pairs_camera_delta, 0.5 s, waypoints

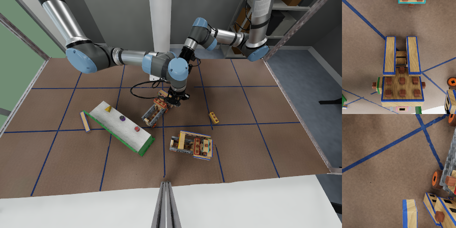R 51 -101 687, 7 22 97, -92 -36 15, 15. L 33 -259 709, -44 82 38, 82 54 -21, 87. Camera 809, 5 -42 -91

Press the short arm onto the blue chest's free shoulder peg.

R: position x=-7 y=+2 z=+11 rotation rx=-0.4 ry=+1.8 rz=+6.3 grip=-15 | L: position x=-1 y=-2 z=+1 rotation rx=+0.5 ry=-0.1 rz=+0.1 grip=+1
